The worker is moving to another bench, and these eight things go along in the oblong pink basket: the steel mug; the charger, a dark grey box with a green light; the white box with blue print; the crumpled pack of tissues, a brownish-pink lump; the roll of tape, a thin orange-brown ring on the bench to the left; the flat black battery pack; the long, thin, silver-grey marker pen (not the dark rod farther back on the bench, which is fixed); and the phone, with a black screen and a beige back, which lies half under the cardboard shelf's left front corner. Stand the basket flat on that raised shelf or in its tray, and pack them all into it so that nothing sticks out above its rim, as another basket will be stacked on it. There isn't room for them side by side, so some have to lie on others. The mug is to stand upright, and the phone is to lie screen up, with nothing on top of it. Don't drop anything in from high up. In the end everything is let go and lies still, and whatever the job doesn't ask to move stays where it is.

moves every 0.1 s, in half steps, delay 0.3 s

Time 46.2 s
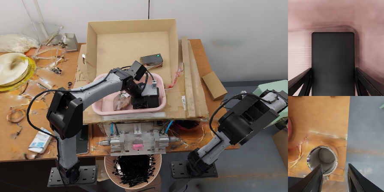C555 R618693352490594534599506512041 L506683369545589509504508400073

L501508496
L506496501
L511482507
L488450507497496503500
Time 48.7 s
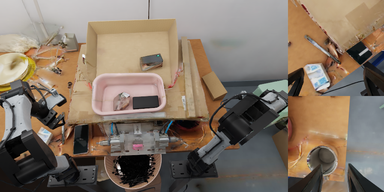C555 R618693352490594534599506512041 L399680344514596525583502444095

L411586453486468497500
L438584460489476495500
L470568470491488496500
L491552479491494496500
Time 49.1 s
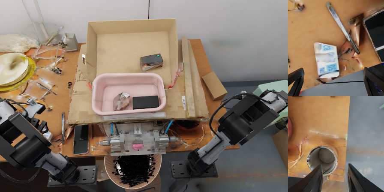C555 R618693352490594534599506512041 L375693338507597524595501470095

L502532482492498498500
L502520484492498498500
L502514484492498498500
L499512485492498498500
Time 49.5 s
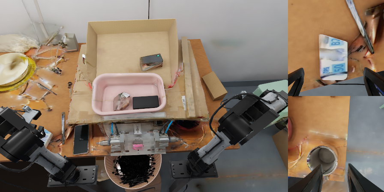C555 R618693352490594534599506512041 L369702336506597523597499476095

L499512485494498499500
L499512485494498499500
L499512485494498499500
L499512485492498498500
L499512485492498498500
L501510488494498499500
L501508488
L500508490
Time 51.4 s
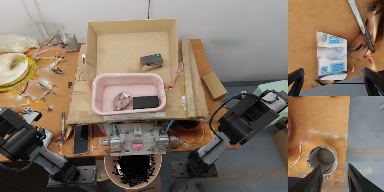C555 R618693352490594534599506512041 L369704335507598521597498477095

hold
L497516497
L495530497
L493554496
L495570495499502498500
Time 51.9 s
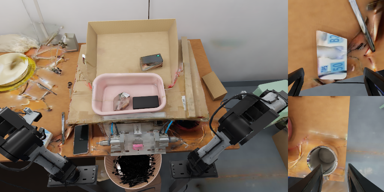C555 R618693352490594534599506512041 L369704334506598520597499477095

L499576494
L505572495
L507554498
L507538498
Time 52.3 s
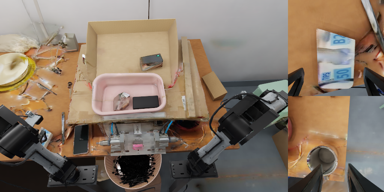C555 R618693352490594534599506512041 L367713334505598521597500477095

L504520499
L502510500
L502504500500502500495
L502502500500502500495
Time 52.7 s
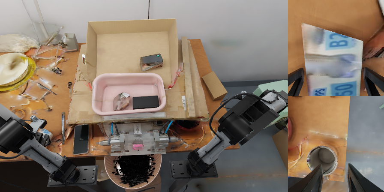C555 R618693352490594534599506512041 L367722334507598520597498477095

L502502500500502500490
L502502500500500500490
L502502500500500500490
L500502500500500500490
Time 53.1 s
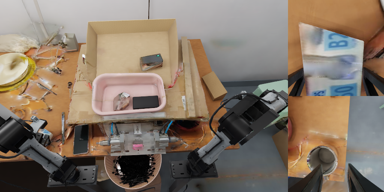C555 R618693352490594534599506512041 L368723334507598520597498476089

L500502502500500500490
L500502502500500500490
L500502502500500500490
L500502502500500500490
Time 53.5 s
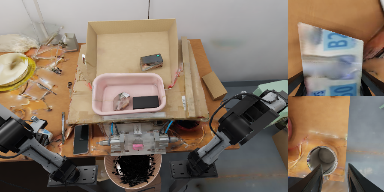C555 R618693352490594534599506512041 L368723334507598520597498476074

L500502502500500500490
L500502502500500500495
L500502502500500500495
L500502500500500500495
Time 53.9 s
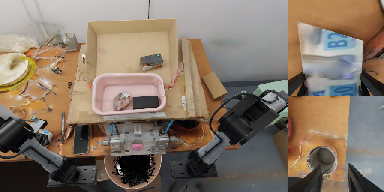C555 R618693352490594534599506512041 L368723334507598520597498476071

L502502500500500500505
L500500502
L500502500
L497488503
L492474506
L500442510500502500500
L502414517503504503500
L517376531507510512500
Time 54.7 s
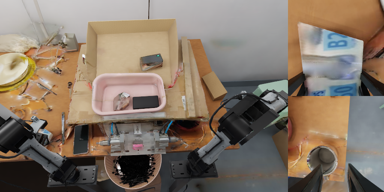C555 R618693352490594534599506512041 L368723334507598519597498476071

L537352544511518515500
L564348551511526515500
L576354552513528515500
L593364548513532514500
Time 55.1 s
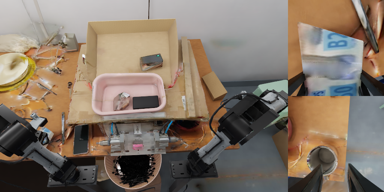C555 R618693352490594534599506512041 L374712333513598515596492473071

L603370544514534512500
L612378540512540509500
L616384539512544509500
L623390536515546508500
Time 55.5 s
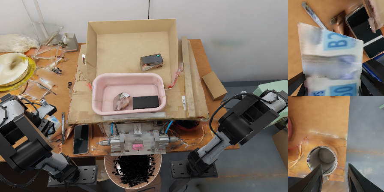C555 R618693352490594534599506512041 L390692339513598515589495454071

L628392533515548506500
L633398531514548503500
L637404530514548501500
L642424533512546501500
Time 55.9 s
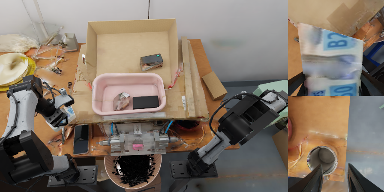C555 R618693352490594534599506512041 L412676344515598512570498429071

L648442536508544500500
L650460537507536498500
L649470539507532498500
L652476542507526496500
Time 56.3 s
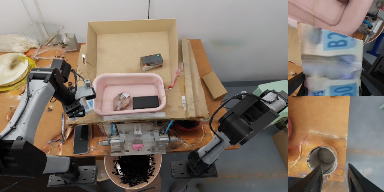C555 R618693352490594534599506512041 L437663349518598511543502410071

L653478546509522496500
L653482546509516496500
L653482546507514496500
L648490543508510494500
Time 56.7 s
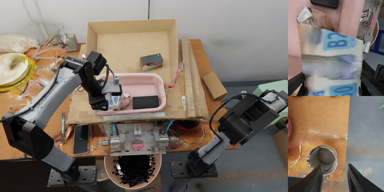C555 R618693352490594534599506512041 L463662355520598506520502402071

L641498539506508493500
L610512529505504495500
L583522522505502495500
L544518513505500497500
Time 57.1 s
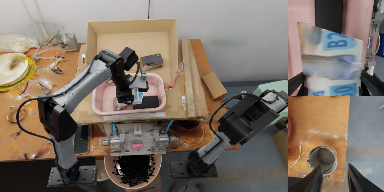C555 R618693352490594534599506512041 L489664363522597506509504400071

L523508506505498497500
L510494500505498495500
L505492495
L500490490
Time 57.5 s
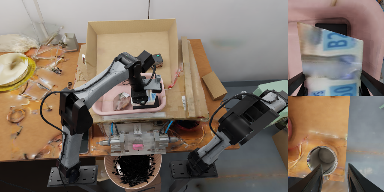C555 R618693352490594534599506512041 L502671367523597506506504400071

L502484492
L502482492
L502482492
L502482492
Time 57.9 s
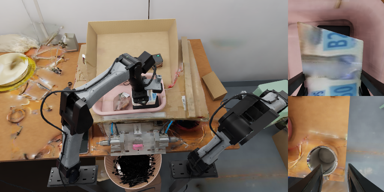C555 R618693352490594534599506512041 L502672368523597506506505400071

L502482492
L504482493
L502482492
L502482492
L502482492
L502482492
L502482492
L501482494
L499482496
L499484498
L498486500
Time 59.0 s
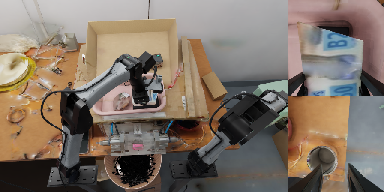C555 R618693352490594534599506512041 L503672367523597506507505400071

L498488500
L498488500
L498488500
L499488498
L498488500
L498488500
L498490500
L498490500
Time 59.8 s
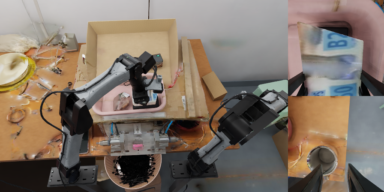C555 R618693352490594534599506512041 L503671367524597507507505400071

L496504499
L494518501
L496538501
L495550503
L495544503
L493530502
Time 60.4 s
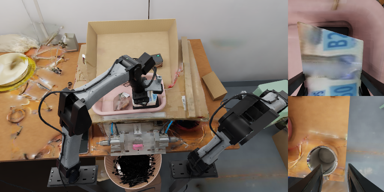C555 R618693352490594534599506512041 L503673367524597508507506400071

L495512505
L497502503
L495500503502500500514
L495500503502500500510
